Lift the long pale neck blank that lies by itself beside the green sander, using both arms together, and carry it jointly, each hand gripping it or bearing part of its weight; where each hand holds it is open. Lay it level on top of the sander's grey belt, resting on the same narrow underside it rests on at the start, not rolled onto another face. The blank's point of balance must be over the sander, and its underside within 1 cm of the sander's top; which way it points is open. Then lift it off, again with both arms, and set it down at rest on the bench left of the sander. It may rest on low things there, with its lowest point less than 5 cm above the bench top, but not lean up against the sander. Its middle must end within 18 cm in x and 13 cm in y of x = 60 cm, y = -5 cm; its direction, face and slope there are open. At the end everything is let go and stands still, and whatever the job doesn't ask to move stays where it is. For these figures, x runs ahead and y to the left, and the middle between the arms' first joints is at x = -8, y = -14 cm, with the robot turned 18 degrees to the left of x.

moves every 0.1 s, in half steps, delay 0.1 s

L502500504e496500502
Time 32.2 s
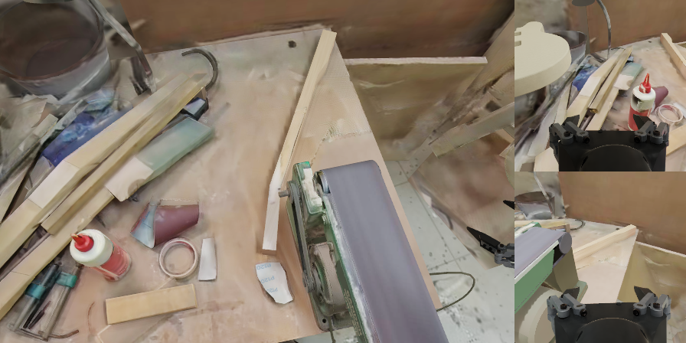C564 R598656305457556571585498553090e618630164 L379656268517557580597503477090e405626128

L503496514503502500500e487496507
L511492529503506500500e472494515
L514492543504510498500e458490524
L520490557507512498500e447486533
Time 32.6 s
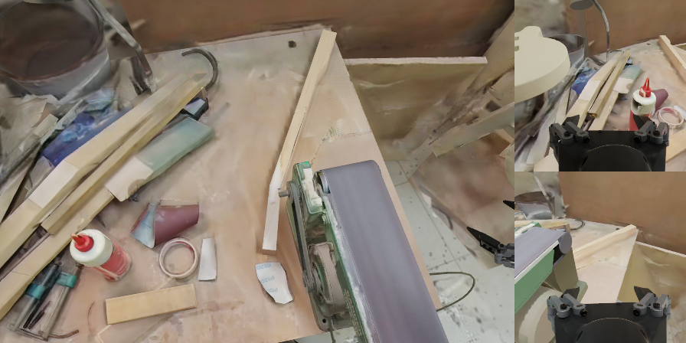C564 R598656305457556571585498553090e618630164 L381654274520555581596504474090e400625131

L525488570507512498500e439482541
L535486580507514498500e431478553
L542486589508516497500e426474565
L551488597508518494500e423472576
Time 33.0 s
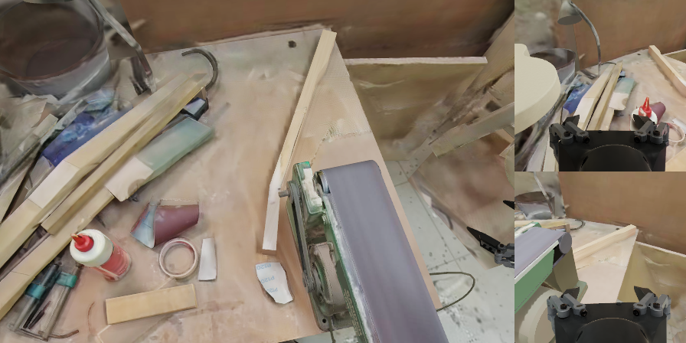C564 R598656305457556571585498553090e618630164 L386651288527550582594504466090e389622140

L561490604508518494500e421468590
L568492608507516493500e424466601
L581496609505516491500e430464613
L590500612504516493500e435462625
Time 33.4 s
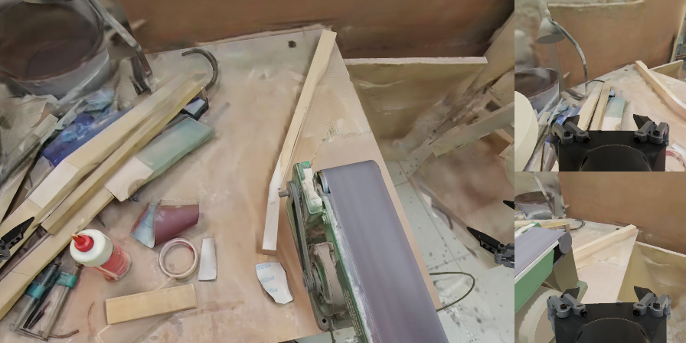C564 R598656305457556571585498553090e618630164 L399647310539543582590503456090e374615159

L600508610503514491500e445460635
L607514608501512490500e458460644
L614524604497510492500e469460652
L619528601496508493500e485464659
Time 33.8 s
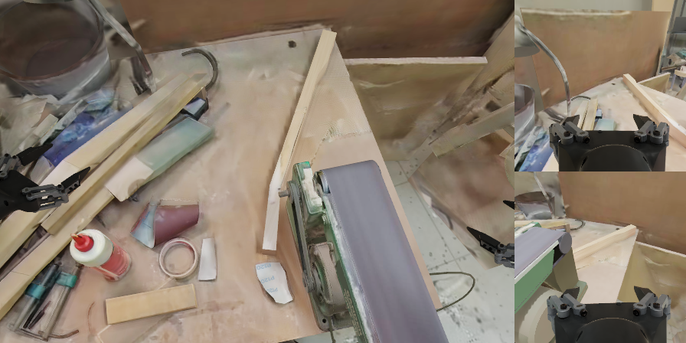C564 R598656305457556571585498553090e618630164 L423648336550537578585497447090e364606191

L626536594496508493500e501460660
L626544585494506495500e516462661
L625554577491502497500e533466657
L629560567490502499500e547470654
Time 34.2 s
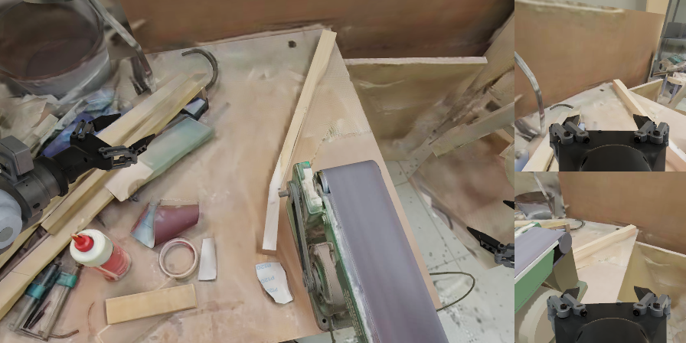C564 R598656305457556571585498553090e618630164 L448655354554538576583491445090e366599223

L629568555490500502500e561474648
L620572547490498505500e574476638
L618574535490498505500e583480628
L610574529490496507500e591484616
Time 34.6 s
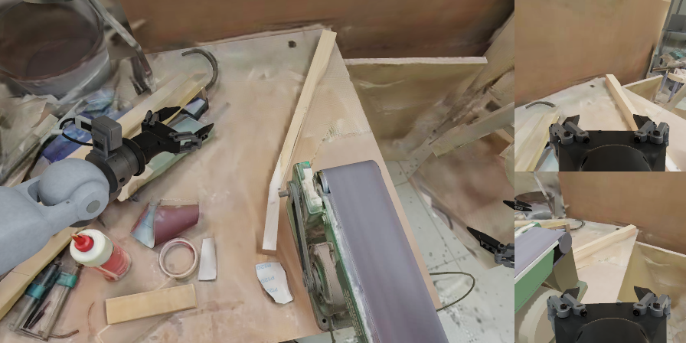C564 R598656305457556571585498553090e618630164 L471666364553542574584489447090e377594248

L604574518492496509500e597488605
L595570513495496509500e599490590
L585568506495494511500e599494579
L578562502495494511500e597496566
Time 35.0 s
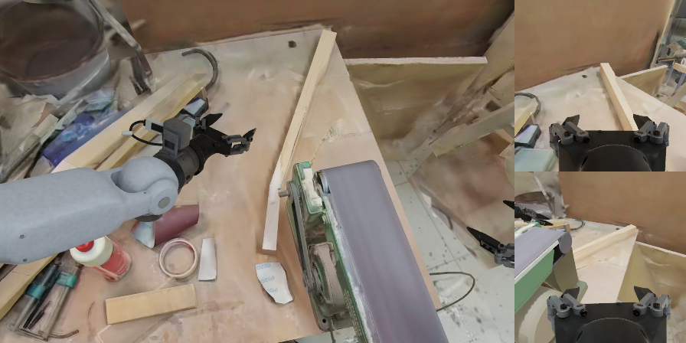C564 R598656305457556571585498553090e618630164 L494682368546550574587492452090e399591270

L572552496497496509500e592498554
L559548495499496510500e585498544
L549544491499496510500e575500534
L542534493499496507500e563502526
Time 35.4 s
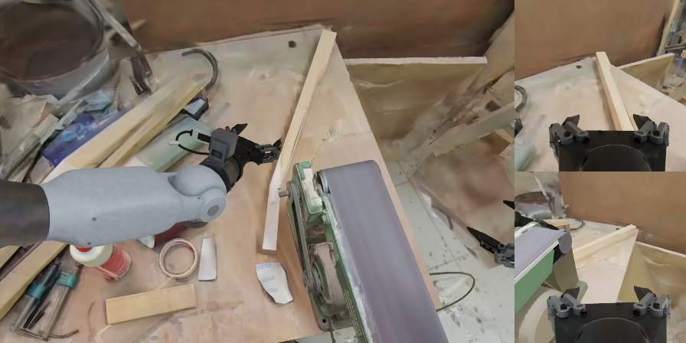C564 R598656305457556571585498553090e618630164 L506690368541553575589496454090e414590280

L531528493500498506500e551502518
L521518495e537502513
L511514497500498503500e521502506
L503506500e510502504
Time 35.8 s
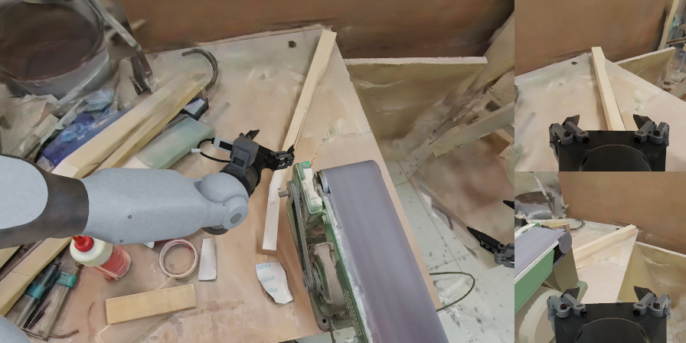C564 R598656305457556571585498553090e618630164 L511694367538554575590500455090e424590283

L501504499
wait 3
R501502501e503498503
R506506508498498496500e510494510
R512512519498494490500e522488523
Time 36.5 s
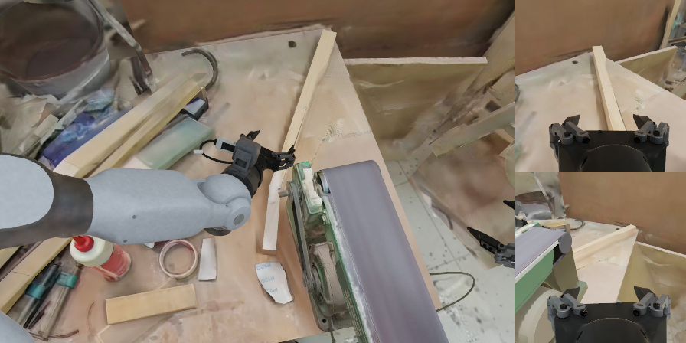C564 R598657305457556571585498553090e619630165 L512695366537554576590500456090e425591284

R517516532500492486500e532484536
R521522542499490483500e538478547
R526528552498486479500e544472561
R529532560498484476500e549468573
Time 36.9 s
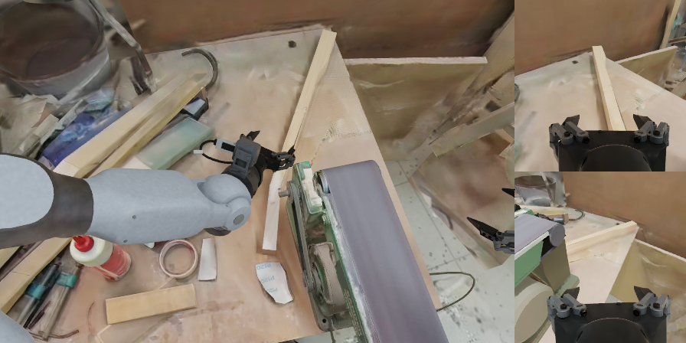C564 R602660312459561568580489559090e625626174 L512695366537554575590500456090e425591284

R526536569499482472500e548464586
R524542577498478468500e547460599
R518544586496476466500e543458615
R514546593496472463500e536456625
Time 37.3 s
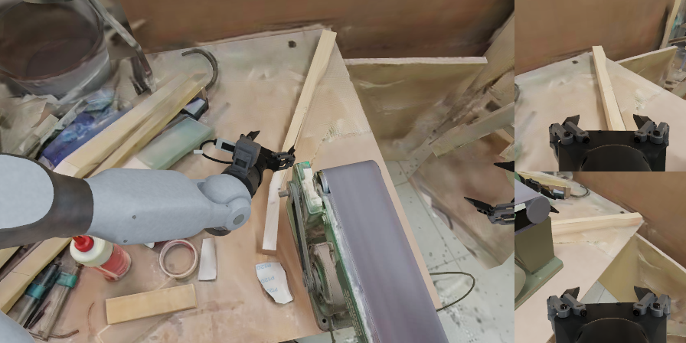C564 R607668330465572560563471572090e635617196 L512695366537554575590500456090e425591284

R509548599497470459500e525456634
R500550602497466459500e514458640
R489550605499462458500e500460646
R482552607497462456500e486462652
